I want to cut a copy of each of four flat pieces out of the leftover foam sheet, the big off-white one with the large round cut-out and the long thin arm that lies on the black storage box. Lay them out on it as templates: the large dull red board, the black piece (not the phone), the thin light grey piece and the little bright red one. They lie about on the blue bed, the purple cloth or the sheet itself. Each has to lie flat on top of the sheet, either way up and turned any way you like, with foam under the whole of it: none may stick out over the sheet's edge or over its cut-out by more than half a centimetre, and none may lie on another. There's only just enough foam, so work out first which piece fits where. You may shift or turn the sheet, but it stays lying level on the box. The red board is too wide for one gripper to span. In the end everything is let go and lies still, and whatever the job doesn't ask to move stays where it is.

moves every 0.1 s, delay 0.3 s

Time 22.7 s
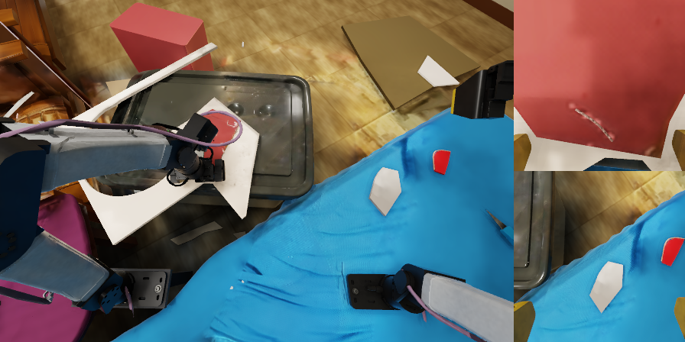C566 R589564306501587549600501498094 L457647311497598517600502507094

L465459488501492500500
L457479479498491501500
L468492479496495502500
L469495481498495501500
L468495484500495500500
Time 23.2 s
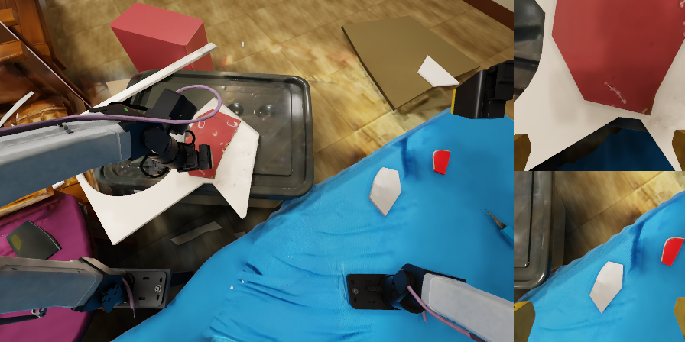C566 R589564306501587549600501498094 L448628310497598522599499517094

L461495482501493500500
L470493488502495500500
L472494488502495500500
L469495487502495500500
L461496484502493500500
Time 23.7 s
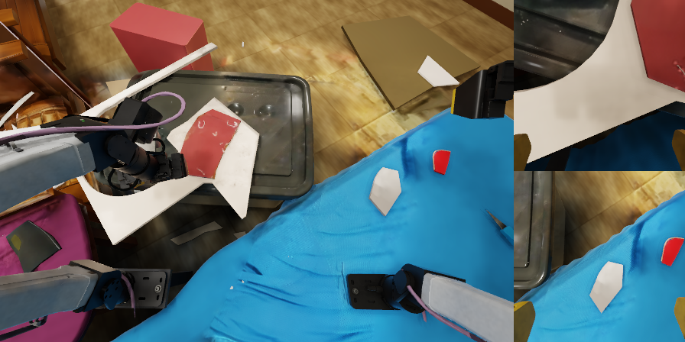C566 R589564306501587549600501498094 L433628302494598518596501527094

L471495488502496500500
L473494489502497500500
L470496487501496500500
L463496483501494500500
L472496487501496501500
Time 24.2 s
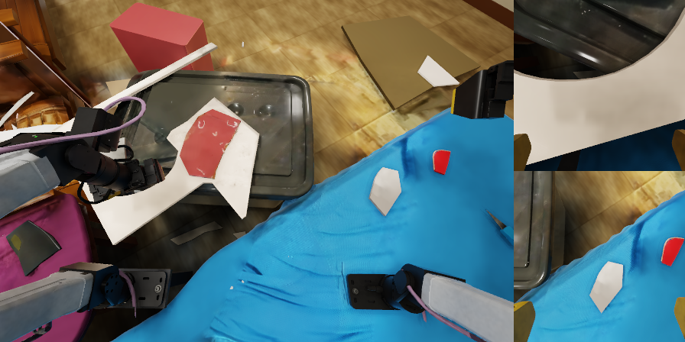C566 R589564306501587549600501498094 L421628297492598518593501537094

L473496487501498501500
L470497487501498501500
L462497483502495500500
L472496488502497501500
L474495489502498501500
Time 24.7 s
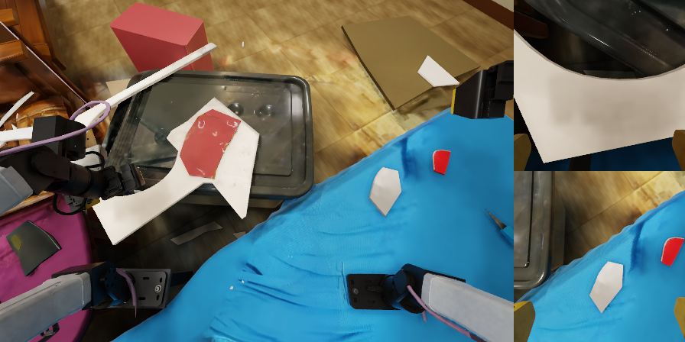C566 R589564306501587549600501498094 L407628292490598517588501547094

L472496490502498500500
L463496486502495500500
L472496490502498501500
L472496493502499501500
L469495494503499501500
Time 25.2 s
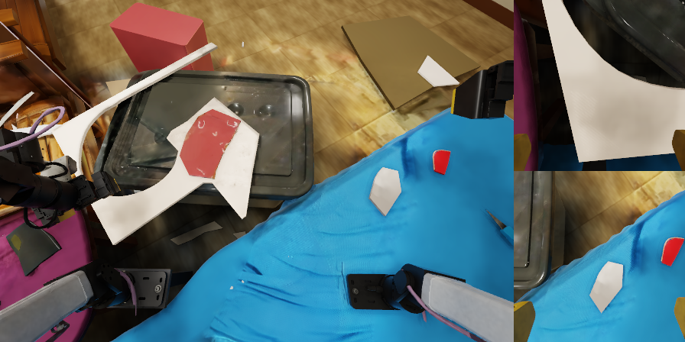C566 R589564306501587549600501498094 L393628285488598516581501558094

L459495491503496501500
L467491498504498503500
L465489501505499504500
L462489499505498504500
L453490494505495504500
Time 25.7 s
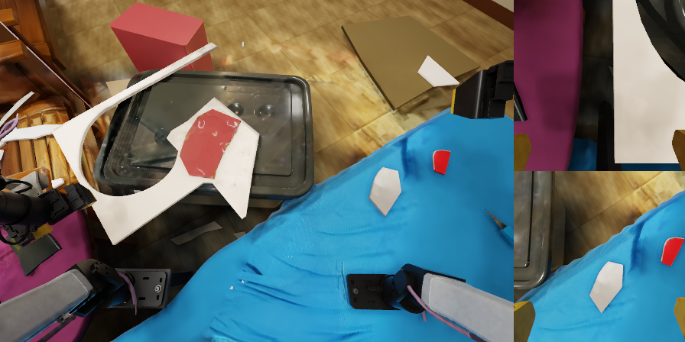C566 R589564306501587549600501498094 L381630277488599512575501566094

L462490498504497504500
L463490499505497504500
L460489498504497504500
L452490493504494504500
L461490496504496504500
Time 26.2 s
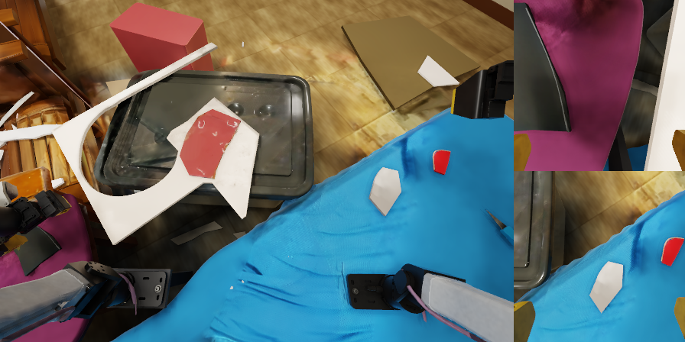C566 R589564306501587549600501498094 L369629273487598513570500571094

L463496497504497505500
L466501498504497504500
L464504497503496504500
L465502498503497505500
L473496502504499505500
